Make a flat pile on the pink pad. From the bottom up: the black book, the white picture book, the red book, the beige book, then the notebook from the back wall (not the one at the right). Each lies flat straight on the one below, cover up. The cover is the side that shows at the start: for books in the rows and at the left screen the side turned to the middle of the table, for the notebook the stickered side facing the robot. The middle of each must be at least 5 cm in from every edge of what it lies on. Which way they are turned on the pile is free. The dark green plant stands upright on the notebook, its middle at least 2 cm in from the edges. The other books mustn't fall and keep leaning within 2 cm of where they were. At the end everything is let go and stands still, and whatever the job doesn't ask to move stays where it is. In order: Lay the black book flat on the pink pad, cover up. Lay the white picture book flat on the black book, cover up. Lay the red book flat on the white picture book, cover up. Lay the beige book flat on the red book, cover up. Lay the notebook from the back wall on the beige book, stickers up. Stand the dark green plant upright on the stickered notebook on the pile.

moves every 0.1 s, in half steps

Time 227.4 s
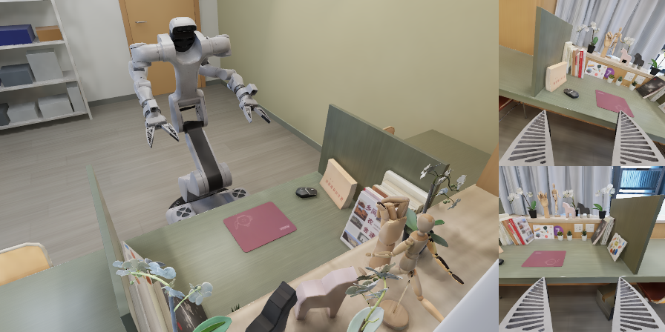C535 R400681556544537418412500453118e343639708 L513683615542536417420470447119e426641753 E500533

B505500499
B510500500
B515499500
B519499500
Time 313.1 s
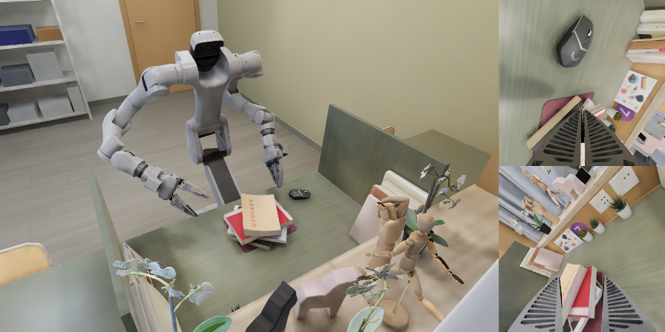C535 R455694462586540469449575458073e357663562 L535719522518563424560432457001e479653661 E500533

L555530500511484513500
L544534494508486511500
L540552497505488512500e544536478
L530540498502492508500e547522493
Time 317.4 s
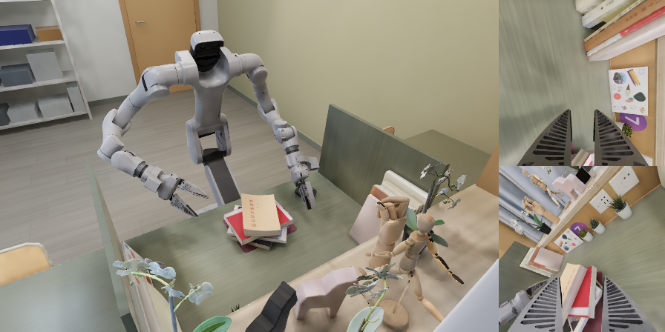C535 R455694462586540469449575458073e357663562 L565722489526562426512422438042e536668637 E500533

L531500442505524466509e563486459
R526504485495498504494 L534500445505524466512
R552510471489498508494 L533502447504524468509
R540502472490498506500 L522502467501514480505
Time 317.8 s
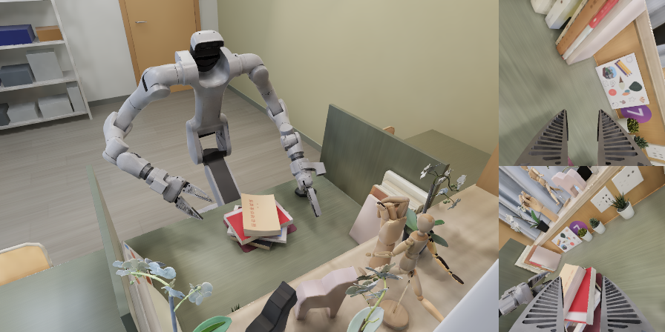C535 R460696459585542468447572455068e359665559 L570723479527559424487424436055e546665629 E500533

R541498470488498505490 L519502474502510483509
R555506466487498507490 L515504472503514481508
R565504460485496508495 L519504465502516479505
R542496468488498505500 L514502478501510485500
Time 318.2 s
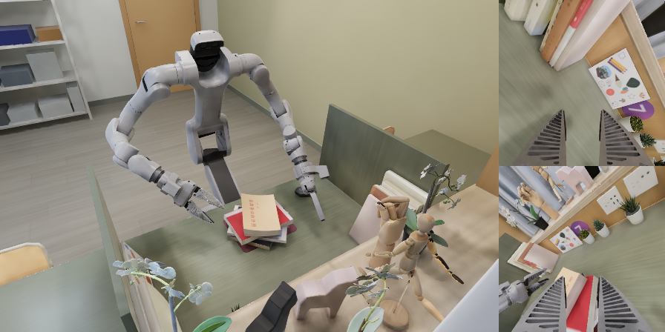C535 R471698454584543467446566449057e363668552 L573723474528557423473427437062e550664625 E500533

R539498466490498506489 L514502478502510488508
R553508465488498510489 L514506474502514483508
R563504454484498509495 L520504467502514479505
R541496465488500505500 L514504478501510485500
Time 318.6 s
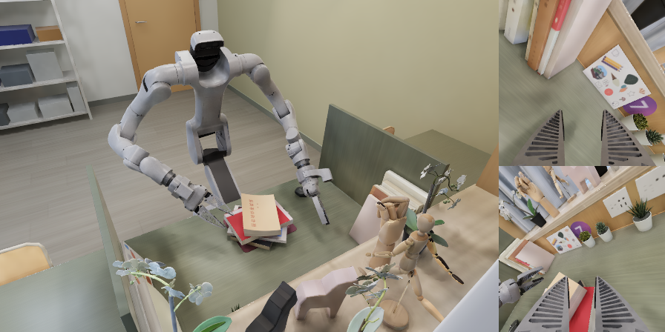C535 R481700449582546465443559443046e368671544 L576724469528555421460432439069e554662621 E500533

R541496465488498505490 L514502478503510486508
R554506463487498507490 L516506474502514483508
R563502454485498508495 L521504468501516480505
R542496464488500505500 L516506479503510486500
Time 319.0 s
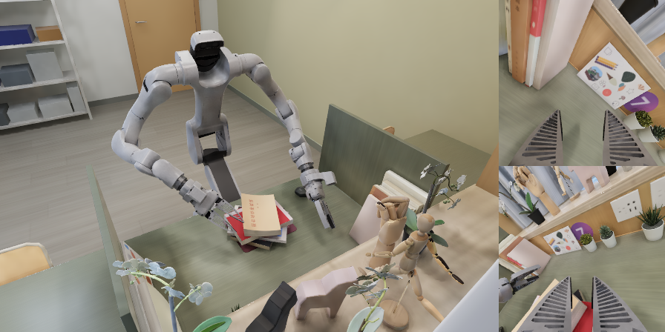C535 R491702443580547463441552438036e374673537 L579725464527553419448437442076e557660617 E500533

R542494464488498505490 L516504479503510486508
R554504463487498507490 L517506473503512481508
R563502454486498509494 L521506470502514479505e508496472
R542494464491500504500 L514502478502510488500
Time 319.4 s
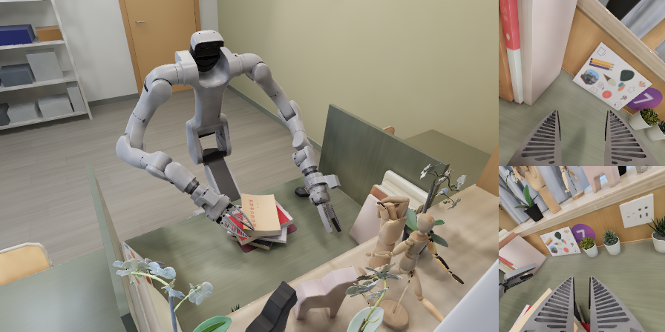C535 R501704437579548461440544433026e381675530 L583726459527551418437445445083e559659612 E500533

R542494464489500503490 L511508479502510488506
R556506464487498507490 L514508474502514483506
R566502458485498508495 L519508469503514481500
R542492464489498503500 L516502479503510486500
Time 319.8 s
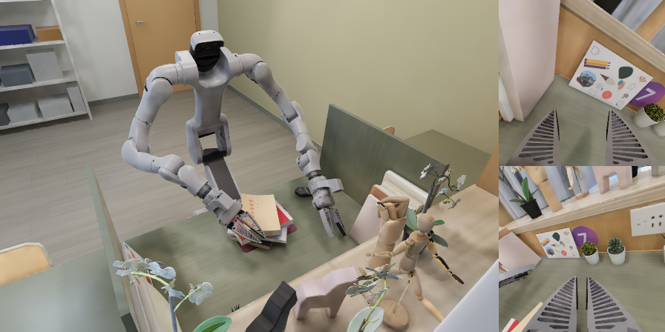C535 R511706431577549459439536429016e389675524 L585727454526549417427453450088e561658607 E500533

R543494466491498504491 L516504479503510486500
R556504464487498507491 L518508475502514483500
R568502457485498508500 L521508468503514481500
R545494467491500504500 L516504479503508486500
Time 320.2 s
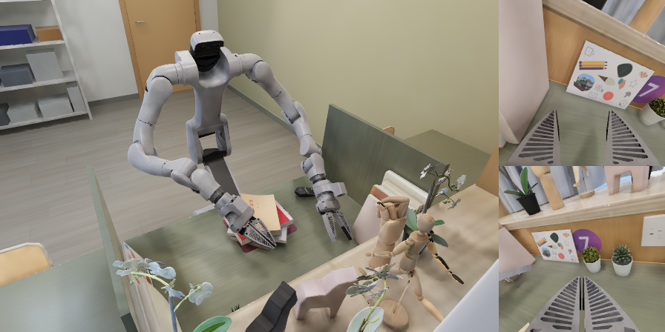C535 R521708426575550457439527426004e398674518 L589728449524548416419463455088e563656602 E500533

R545494467491498504495 L514504478501510485500
R556506464487498507495 L514510474502514483500
R567502459486496506500 L521506468503514481500
R547492471492498502500 L516500474502508488500
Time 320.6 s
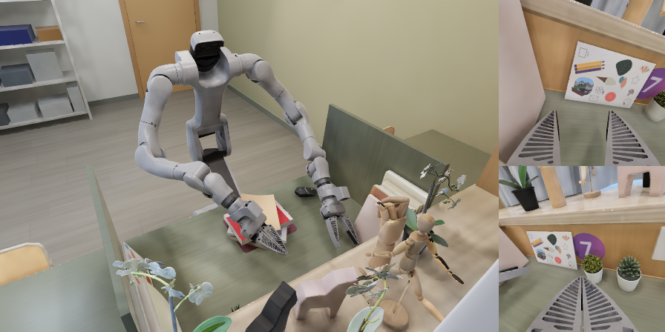C535 R531710420574550454439519423000e407673513 L592729445523546414412473462088e564654596 E500533

R547494471491498504500 L513502475500510487500
R558506468487498507500 L513508471502514483500
R565502462487498507500 L521506470502512483500
R549494472491498504500 L516498474500508487500
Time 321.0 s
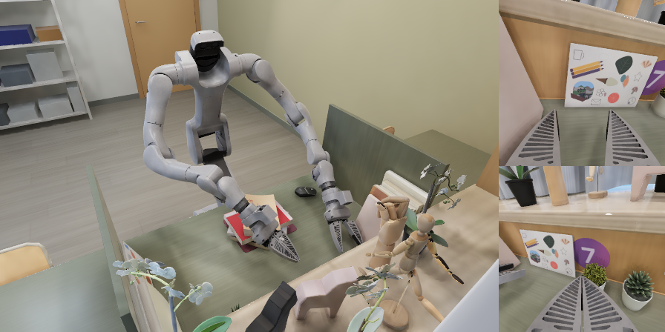C535 R540713414571551452439510421000e416670509 L595731440521545413407483468088e565653590 E500533

R542494477492498502500 L511502479501508489500
R536500479492498502500 L508504481501508489500
R534500482494498503500 L509502482501508489500
R530496487495498502500 L504502484502506492500
